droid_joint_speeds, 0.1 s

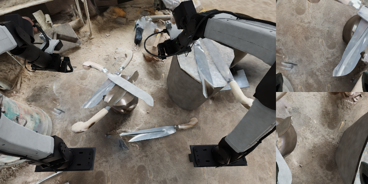R joints 22 109 91 -46 1 2, 432 -128 382, 41 16 -90, 34 -94 -1, 96. L joints 16 95 71 -49 11 22, 358 368 359, 33 -11 -94, -15 -99 6, 97. Camera -23 45 820, 49 -4 -87, -3 -100 3

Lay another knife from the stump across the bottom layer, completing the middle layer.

[-0.21, -0.11, -0.07, 0.03, -0.04, 0.02, 0.01, 0.00, 0.00, 0.00, 0.00, 0.00, 0.00, 0.00]
